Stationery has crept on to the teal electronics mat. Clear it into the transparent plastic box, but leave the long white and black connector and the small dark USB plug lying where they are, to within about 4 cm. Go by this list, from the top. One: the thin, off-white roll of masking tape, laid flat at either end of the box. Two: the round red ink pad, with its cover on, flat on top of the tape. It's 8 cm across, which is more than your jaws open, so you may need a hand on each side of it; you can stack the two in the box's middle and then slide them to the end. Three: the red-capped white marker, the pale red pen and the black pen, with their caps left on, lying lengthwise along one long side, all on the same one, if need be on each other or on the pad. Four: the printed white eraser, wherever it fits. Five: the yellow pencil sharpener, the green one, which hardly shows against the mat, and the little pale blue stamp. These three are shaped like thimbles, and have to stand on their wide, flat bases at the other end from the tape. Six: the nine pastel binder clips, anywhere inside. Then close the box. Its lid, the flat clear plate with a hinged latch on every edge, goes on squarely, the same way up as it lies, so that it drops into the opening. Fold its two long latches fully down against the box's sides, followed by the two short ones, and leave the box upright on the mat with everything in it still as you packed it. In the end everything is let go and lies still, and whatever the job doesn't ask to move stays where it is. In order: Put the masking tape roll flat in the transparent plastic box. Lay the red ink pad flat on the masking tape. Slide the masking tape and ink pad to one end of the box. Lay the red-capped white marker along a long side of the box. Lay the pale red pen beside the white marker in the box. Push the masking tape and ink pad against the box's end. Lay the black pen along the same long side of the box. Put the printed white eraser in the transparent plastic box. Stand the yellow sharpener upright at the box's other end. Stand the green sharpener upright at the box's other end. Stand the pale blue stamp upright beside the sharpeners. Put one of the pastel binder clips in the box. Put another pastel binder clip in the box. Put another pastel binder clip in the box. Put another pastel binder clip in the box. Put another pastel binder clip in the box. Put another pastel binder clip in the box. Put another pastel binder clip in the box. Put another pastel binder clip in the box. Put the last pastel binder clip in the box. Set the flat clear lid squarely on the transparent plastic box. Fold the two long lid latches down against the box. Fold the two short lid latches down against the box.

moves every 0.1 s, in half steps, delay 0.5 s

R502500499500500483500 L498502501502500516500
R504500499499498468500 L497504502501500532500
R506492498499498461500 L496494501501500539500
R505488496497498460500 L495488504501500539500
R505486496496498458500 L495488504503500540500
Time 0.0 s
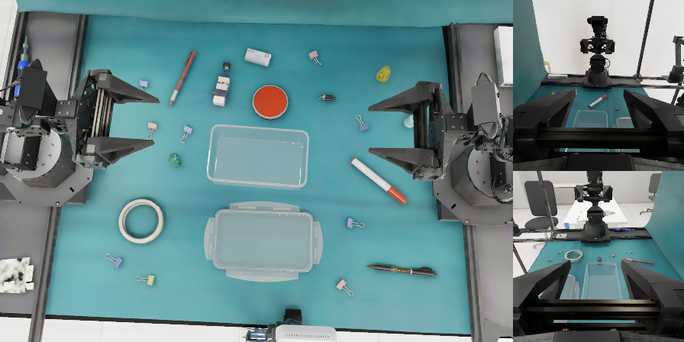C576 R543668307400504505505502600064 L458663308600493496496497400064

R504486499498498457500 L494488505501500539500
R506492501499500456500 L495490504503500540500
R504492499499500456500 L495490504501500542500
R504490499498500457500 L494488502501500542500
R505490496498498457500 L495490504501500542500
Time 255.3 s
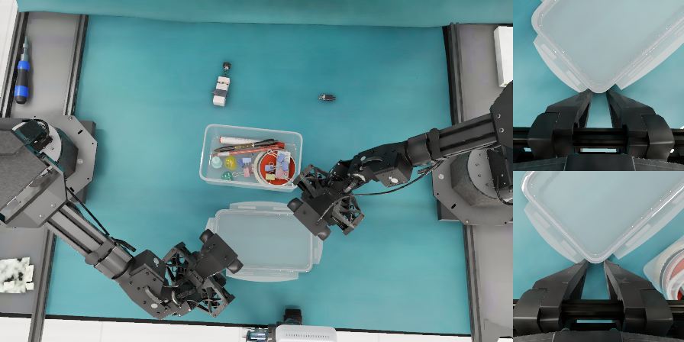C576 R527741283469592475429495570019 L477740255528591530571501429017

R486490495 L515494516
R485488496 L515496516
R485488496 L516494518
R485488494 L515494516
R486490495 L514494515
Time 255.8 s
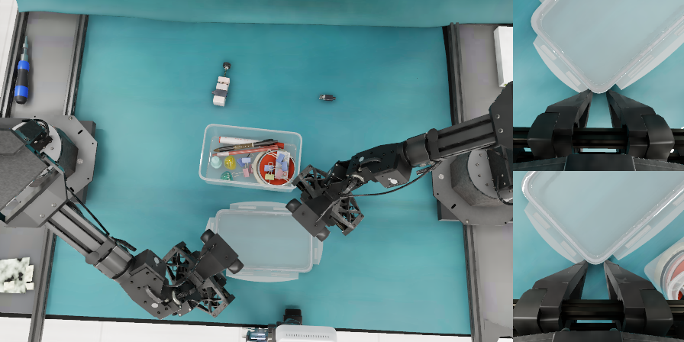C576 R527741283470592475429496570019 L477740255528591530570501429017

R485490496 L514494515
R482478493 L516484515
R482468493 L516476515
R481442492 L518446517
R484418492500500507500 L520420513498494497500
R482396493499500508500 L523392508496494495500
R482388493499498508500 L522384506495496494500
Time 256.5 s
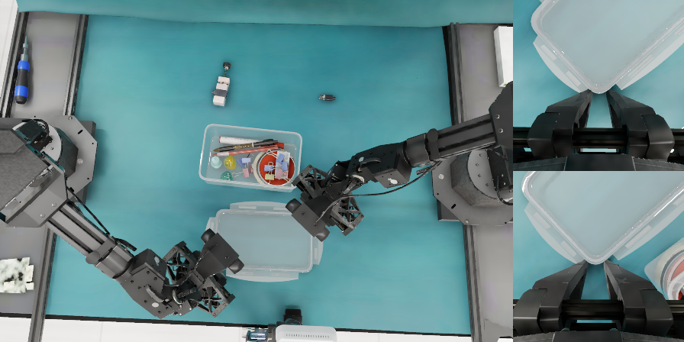C576 R527740283471592475429497570019 L477740256528591530570502429017

R479406518500498510500 L520400533495496494500
R476426545500500510500 L513420558497498492500
R474454569499504508500 L511450584497498492500
R473470580499506508500 L506470598498498494500
R475478561498506507500 L507480577500498493500
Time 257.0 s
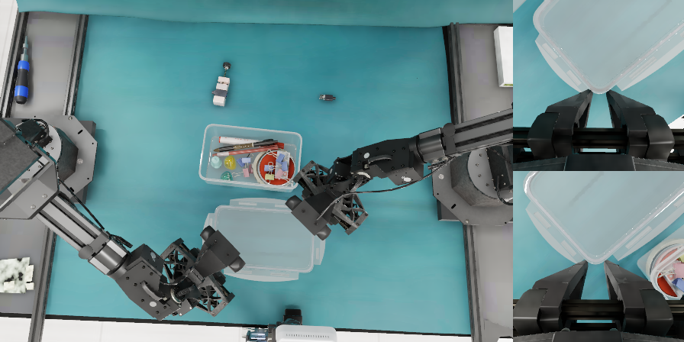C576 R528727282472593475429498571019 L477728256525592531570505429017

R474480559498506507500 L506482575500498493500
R473482565498504507500 L504482582501502494500
R476486555499506506500 L507484572
R476486558499506506500 L506484575500500493500
R473486560498504507500 L503486578500500493500
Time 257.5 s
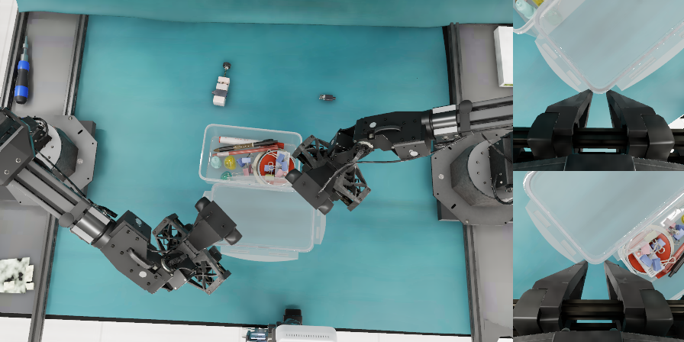C576 R526720295471593475429497571019 L475720269525592529571503429017

R475486554498504507500 L505486571501500494500
R477488550498504507500 L506486565
R477486540499502506500 L506488555501502494500
R478486537499504506500 L507486552500502493500
R479486528498502504500 L508486544500500493500
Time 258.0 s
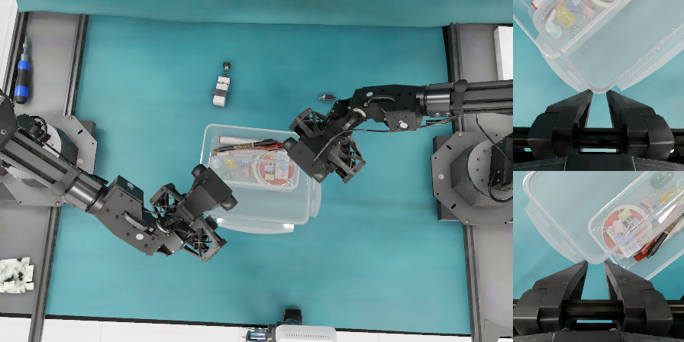C576 R524720308470592476430496572019 L473720283526592529570503428017

R478486524498502507500 L510486537500500493500
R479486518498502507500 L511488532
R478486514498502507500 L510488527
R480484507499502506500 L511488522
R480488500499500506500 L512494513
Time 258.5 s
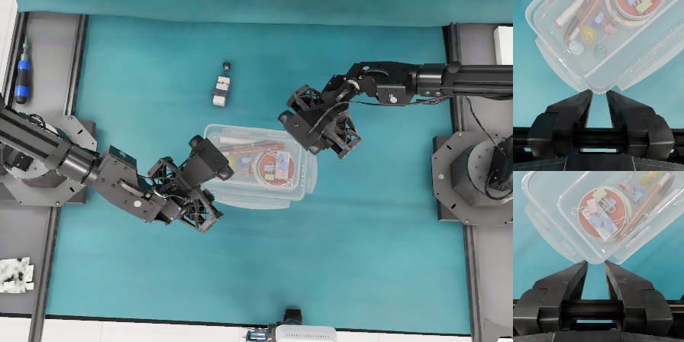C576 R523720318470592476432496573019 L471719294526592528569503428017

R482496496499500506500 L513500508
R481498494498500507500 L513502508
R481500494498500507500 L513506508
R482498493498502507500 L513504508
R484494492499502506500 L513500508
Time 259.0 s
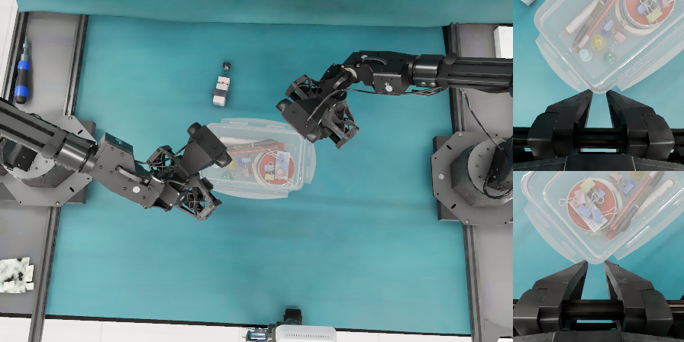C576 R523720322470592476432497573019 L471719298526592528569503428017

R484492489499502506500 L515498506
R486492488 L515498506
R487492490 L516496505
R487490490 L515498506
R487490490 L515498506
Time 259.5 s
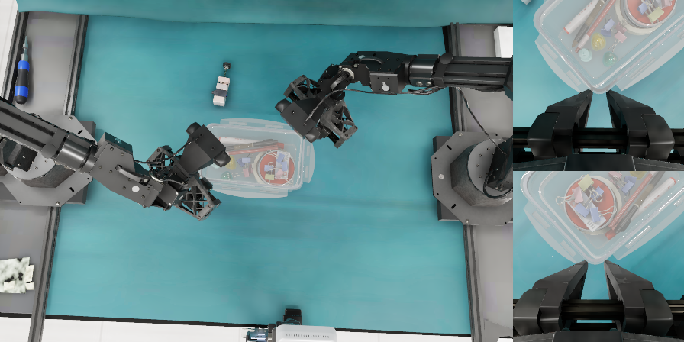C576 R522722323470592477432496573019 L471721298527592528569502428017

R486490488 L515498506
R486490488496502505500 L515498506
R486490488496502505500 L515496506
R487490490 L515496506
R486490488 L515498506
R486490488 L515496506
R487490490 L515498506
R484490492496502505500 L513498510
R484492492496504505500 L511498514502504496500
R482492493496504505500 L508498517
R481492494498504504500 L506496518502504496500
R481490494499504506500 L509492516
R481488494499504506500 L510490510
R481486492499502506500 L513490508
R483488490499502506500 L513490508
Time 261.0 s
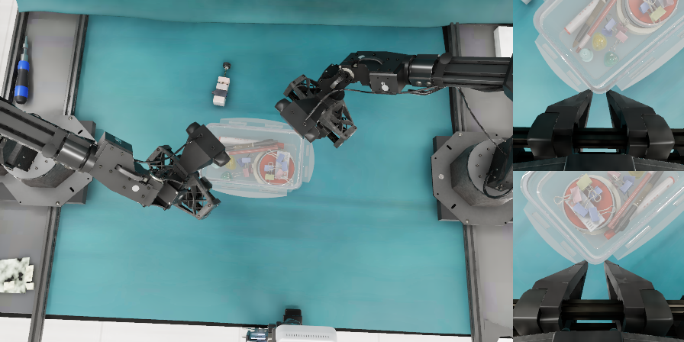C576 R522722323469592477432496573019 L470721299526592528569502427017

R482486493499502506500 L512490506
R482486493499500506500 L512490506
R482486493499500506500 L514488505
R481486492499500506500 L514488505
R482486493499500506500 L514488505
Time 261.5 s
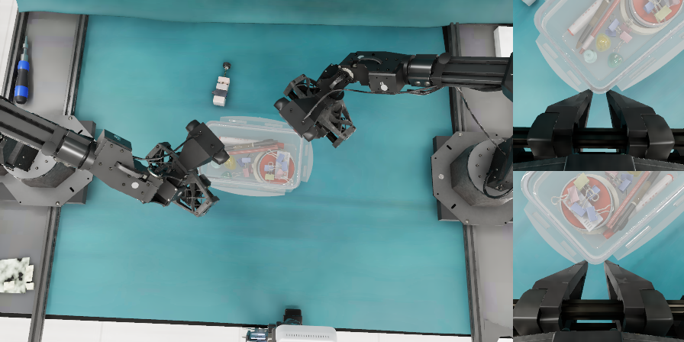C576 R522723323469592477434496575019 L470722300526592528568503427017

R484488492499500506500 L512490506
R484488492499500506500 L512490506
R483486490499500506500 L514488505
R482486493499500506500 L514488505
R482486493499500506500 L514488505
R481486492499500506500 L512488503
R478486491499500506500 L510490503
R478486494499500506500 L510490500
R480486493498500507500 L509488498
R478486491498500507500 L509488498
R480486493498500507500 L509488498
R481486492499500506500 L510488497
R480484493499500506500 L510488497
R481484492499500506500 L510490497
R481484492499500506500 L510490497
R478484491498500507500 L510490497
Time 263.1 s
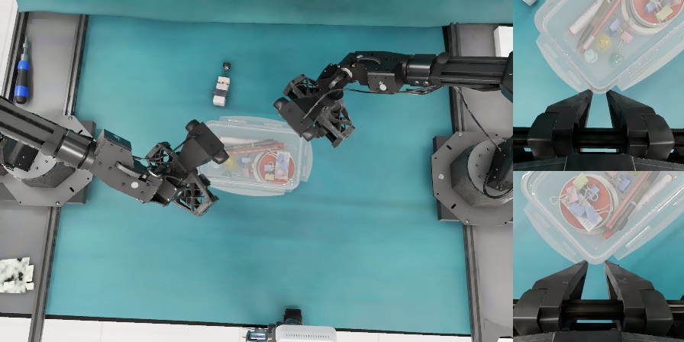C576 R521723323469592477434497575019 L469722300526592528568503427017

R481486492498500507500 L510490497
R481484492500500507500 L510490497
R480484490499500506500 L510490497
R481484492499500506500 L510490497
R481484492500500507500 L512490496
R481486492499500506500 L510490497
R481484492498500507500 L510490497
R480490490498500507500 L510494497
R478496491499500506500 L508498497
R479498488499500506500 L508502497
R479498488500500507500 L509504496
R482496489499500508500 L511504494
R482496486498500507500 L512504496
R485494486498500507500 L515502496
R483494488 L513500498
R486494488 L512500496
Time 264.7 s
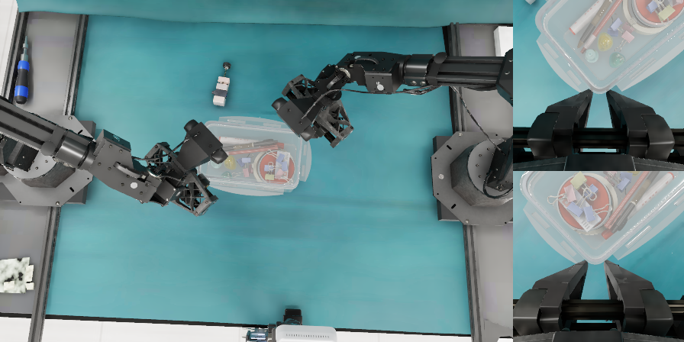C576 R521724324469592477434496575019 L469723300527592528569502427017

R486494488 L513498498
R491494492497500502500 L508500494
R498496494 L501502492
R503496498493500500500 L497504490500504497500
R508498504492500499500 L493504488
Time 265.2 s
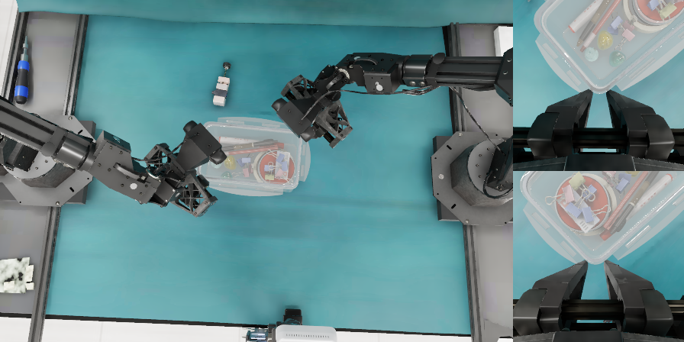C576 R520725324469592477433496574019 L469724300527592528569502427017

R512498509493500498500 L488504484499506498500
R515500516495502496500 L483506480
R511476514 L486480481
R506454511 L491456482
R474444515490496497493 L523450478508498504495
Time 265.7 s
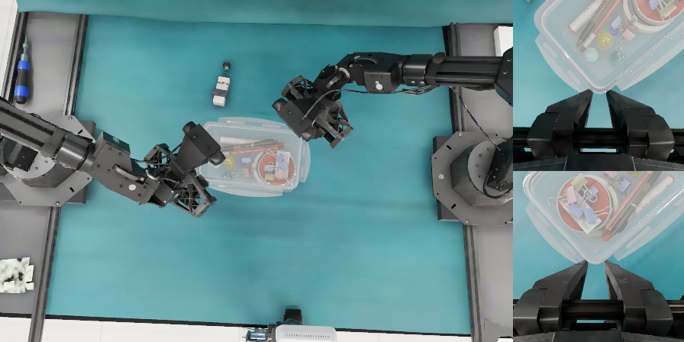C576 R521725323469592474432498574020 L468724300528592529568502427017

R444446522485492494493 L556454471514492509495
R454468519487494492500 L546474471514496509500
R450486523483494490500 L552494469516494511495
R439496525480492487500 L562502466518492514500
R445498523482492489500 L557504470517492512500
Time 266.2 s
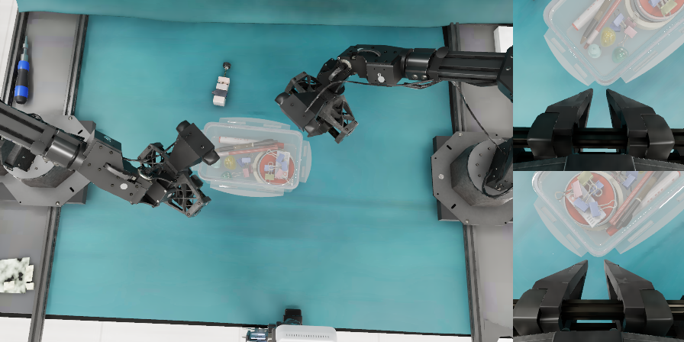C576 R522720324472591470431503572017 L468719300528591530569503427015

R452496519484494492493 L550504470514494509500
R454494519485494494493 L546502471513494508500
R459490518488494494500 L541500472512496506500
R468490517489496496500 L534502472509498506500
R473488518490498497500 L526498475508498504500
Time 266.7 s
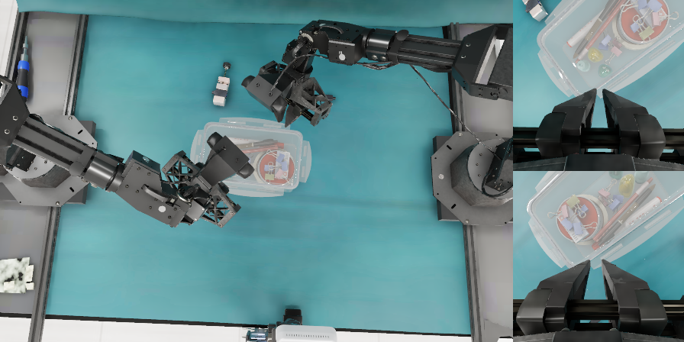C576 R509718327484589456426519565013 L480717297516589544573519434007

R481488514493500498500 L519498476
R484486515494500499496 L516498478504500502493
R484486512 L516498478504500502493
R483486510496500501500 L516498478504500502500
R484486512494500499500 L518496477504500502500
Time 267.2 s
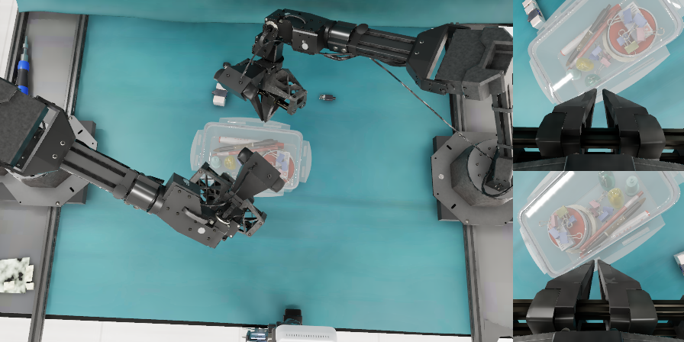C576 R501720329492585448424528559002 L488718295508585552575529441007

R487486512 L515496476
R491484512 L509496478
R494484509 L503496480
R497484510 L501496482
R497482510 L501494482
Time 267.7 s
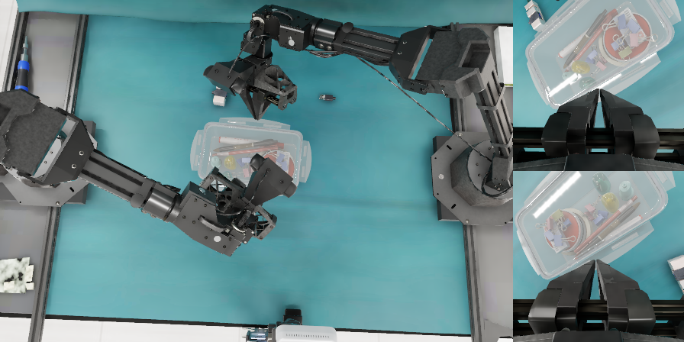C576 R498720330495583445424533556000 L492719294504583555576533444000

R499484508 L501496482
R499486506 L501496484
R499488506 L501498492
R500490503 L500498497
R498490501
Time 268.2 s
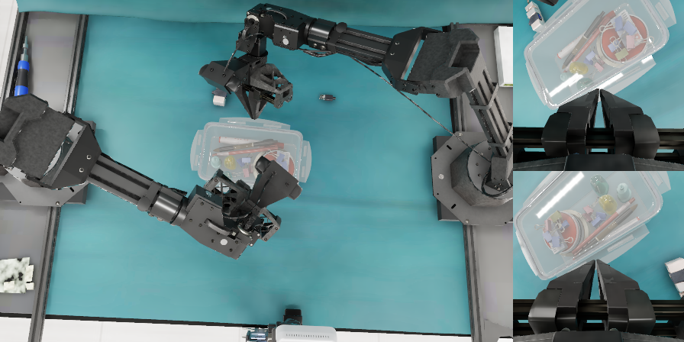C576 R497720331495583444424533556000 L493718293504583555576533444000

R500492500
R498492501
R498494501
R500496500
hold
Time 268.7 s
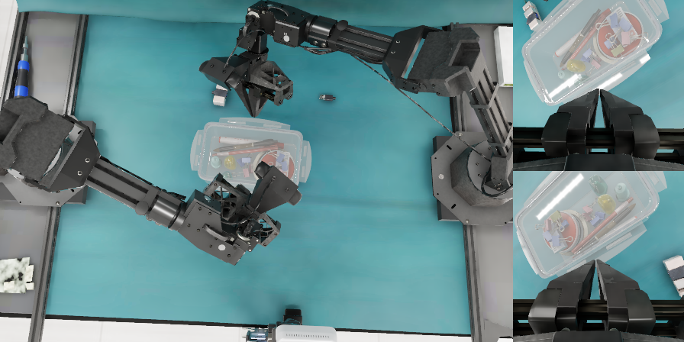C576 R497719331495582444424534556000 L493718291505583555575533443000

hold
hold
hold
R503520500 L500518500
R504538499 L500536500
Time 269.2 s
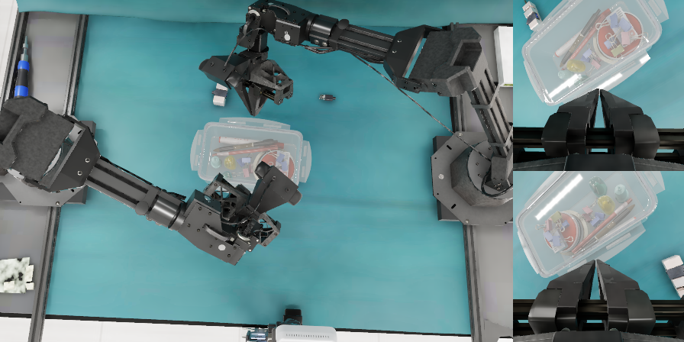C576 R497718332494583444424533556000 L493718291505583555575533443000

R505548496 L498546504
R505552494 L496548508
R504550489 L495540514
R505550486 L494538515
R504540485 L495524514
R503530488496496495500 L495516514
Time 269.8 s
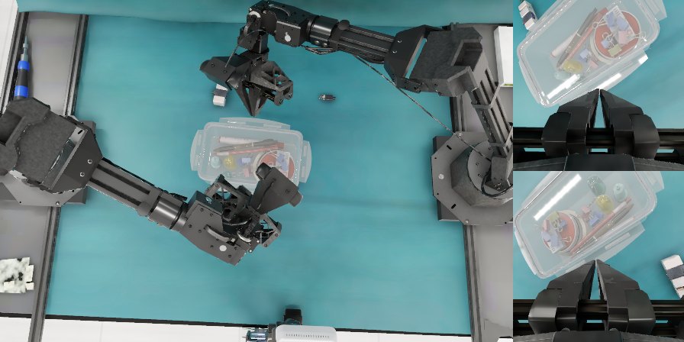C576 R496721332493583445424531557000 L494722291506583555575532443000

R505524486496496495500 L494510512
R503522488498496497500 L494510512
R500520473 L498508527
R497520455 L501506539
R496516458 L501502532
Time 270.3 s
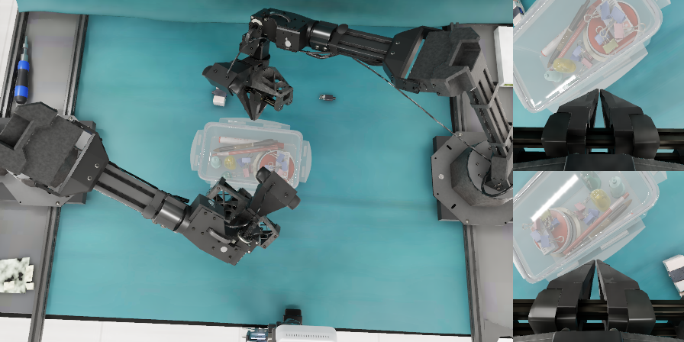C576 R496725332492583445425531558000 L494727291507583555574532441000

R495510456 L502500529
R495506454 L502496533
R495504446 L504494539
R495502446498494497500 L504492539
R493502440496492498500 L503488545504496499500
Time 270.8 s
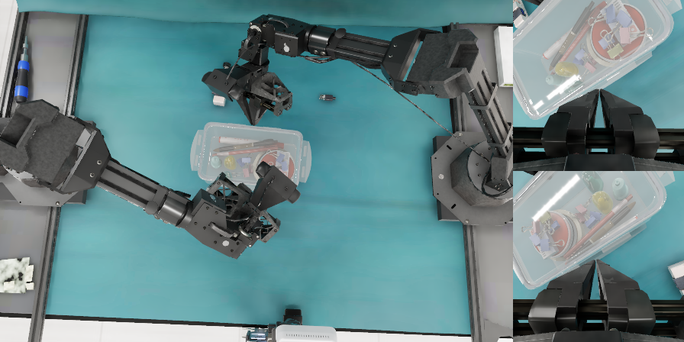C576 R496727329492583445424531558000 L493728295506583555575533443000

R491502434496490498500 L505488551503494498500
R492502429496490498500 L505488554503494498500
R490500423496490498500 L506488558504492499500
R489500418496490498500 L507488562504492499500
R487500415496488498500 L506488565504492499500
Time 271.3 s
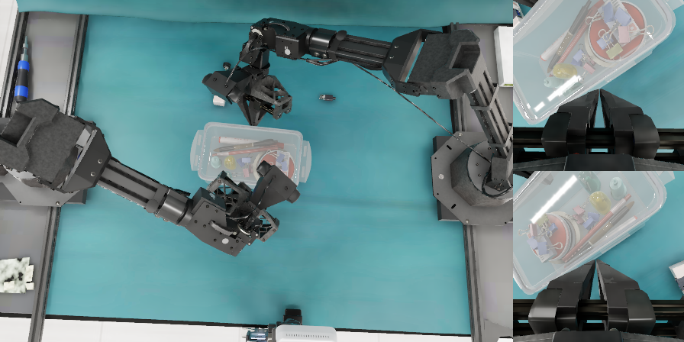C576 R496728329491583446427531560000 L493730295507584554573533440000

R488502414496486498500 L506488565504490499500
R488502414494486499500 L508486564504488499500
R489502416494484499500 L508488564504488499500
R489500416494484499500 L506488565504488499500
R489502416496484498500 L506488565504488499500
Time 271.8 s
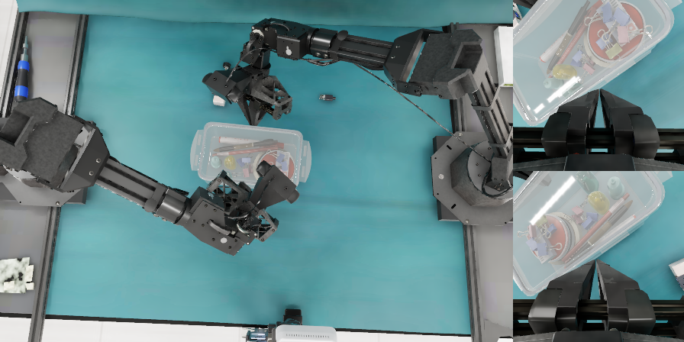C576 R496728329490584446428531562000 L493730295508584554572533439000

R489500416494486499500 L508488564504488499500
R489500416494484499500 L506488565504488499500
R489500416494484499500 L506488565504488499500
R489500416494484499500 L506488565504488499500
R489502416493484498500 L506488565504488499500
R494500442493484498500 L503486540504488499500
R499496468494484499500 L500484520504488499500
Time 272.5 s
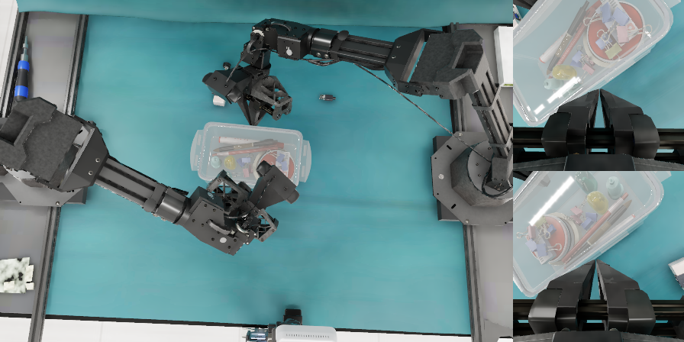C576 R496728329489584447428531563000 L493730295508584554572533438000

R503496490494486499500 L499480498504490499500
R505496516496490498500 L499480476502492499500
R506468515499494498500 L497456472
R510444517501498502500 L494432475496500498500
R530448507516508508500 L470436487482510489500
R546454495529516516500 L454442502468516481500
R561474485537520520500 L441462511462520476500
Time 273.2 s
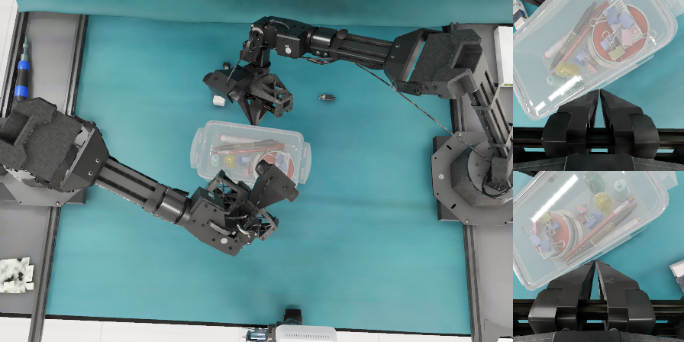C576 R497726329493583445425532558000 L493727295505583556575534443000

R565492474539518519500 L436478518460518477500
R562502466539516519500 L438488527460516477500
R561506465538516517500 L440492530459516478500
R554508462539514519500 L447494532459516478500
R549510459540514517500 L452496536459514478500
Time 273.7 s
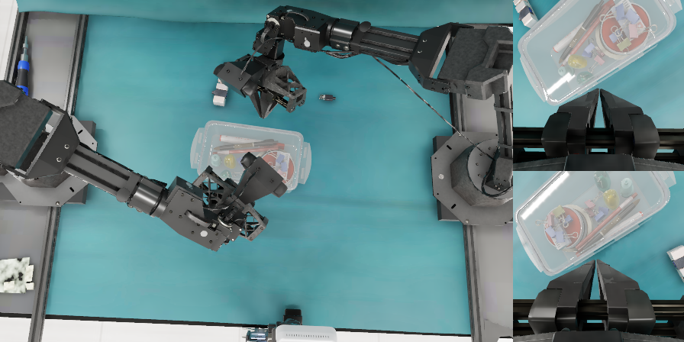C576 R504717330483589457427518566000 L486718294514589544572521434000

R544514455540512517500 L460500540459512478500
R537516452539510519500 L467502542460510477500
R523516468526504511500 L479502528471502484500
R518516471524502509500 L485502526475500486500
R519518476523504508500 L487502520476504488500
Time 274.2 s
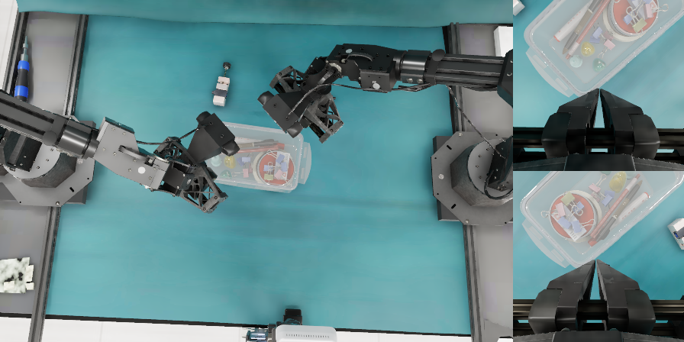C576 R517715323465593488437487576000 L473717301532594512563489423000

R514516469526500508500 L488502527476500488500
R510514473522498506500 L491502522477498490500
R510516480518498504500 L494502515481498492500
R508514484515498504500 L494502512482498493500
R508516484514496502500 L494502512485498494500
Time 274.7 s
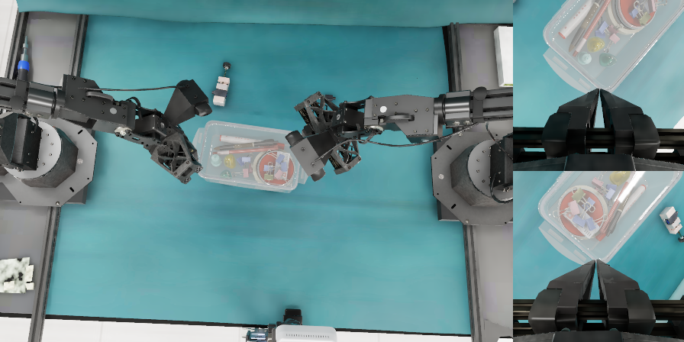C576 R523716314454588513448462576000 L466717309544589488553464423000

R508514484514498502500 L494502512486498495500
R510516483513498500500 L494502512486500495500
R509516486513498500500 L494502512488500494500
R506516491509498498500 L496504505490498497500
R504514495506496498500 L498504501494498499500
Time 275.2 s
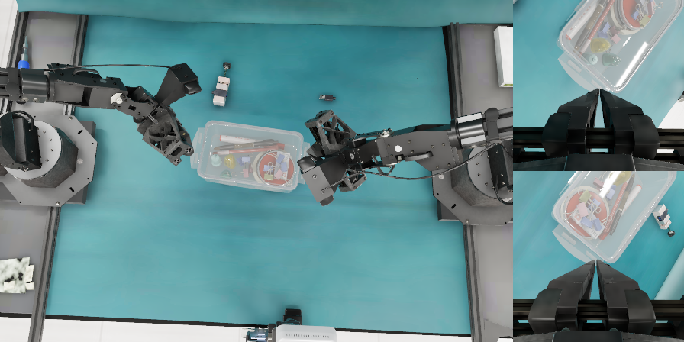C576 R525716311450584522451452573000 L465718312548585478550453427000

R503516498504496495500 L499504496
R504516499 L500506497
R502516499 L502504499
R502514499 L500504500
R502514499 L500506500
